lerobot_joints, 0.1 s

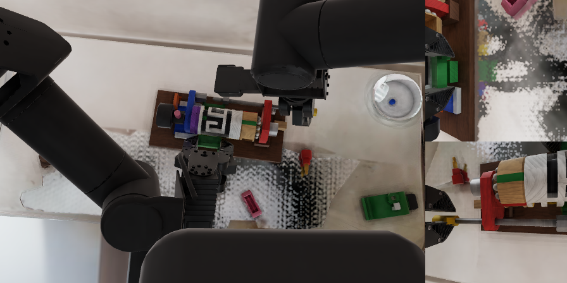R joints -100 -10 124 -97 -90 72 0, 378 -119 70, 3 -28 -96, 100 -5 4, 15. L joints 95 157 36 -132 -67 45 -77, 297 58 53, 50 0 -86, 3 100 1, 44. Camera 135 36 855, 21 2 -98, 9 -100 0
{"right_j1.pos": -100.4, "right_j2.pos": -9.9, "right_j3.pos": 124.2, "right_j4.pos": -97.0, "right_j5.pos": -89.5, "right_j6.pos": 71.6, "right_j7.pos": 0.3, "right_grip.pos": 14, "left_j1.pos": 95.4, "left_j2.pos": 157.5, "left_j3.pos": 36.1, "left_j4.pos": -131.7, "left_j5.pos": -67.1, "left_j6.pos": 44.9, "left_j7.pos": -76.8, "left_grip.pos": 41}

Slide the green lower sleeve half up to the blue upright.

{"right_j1.pos": -100.1, "right_j2.pos": -9.8, "right_j3.pos": 123.7, "right_j4.pos": -96.9, "right_j5.pos": -90.3, "right_j6.pos": 71.5, "right_j7.pos": -1.0, "right_grip.pos": 0, "left_j1.pos": 95.4, "left_j2.pos": 157.5, "left_j3.pos": 36.1, "left_j4.pos": -131.7, "left_j5.pos": -67.1, "left_j6.pos": 44.9, "left_j7.pos": -76.8, "left_grip.pos": 0}
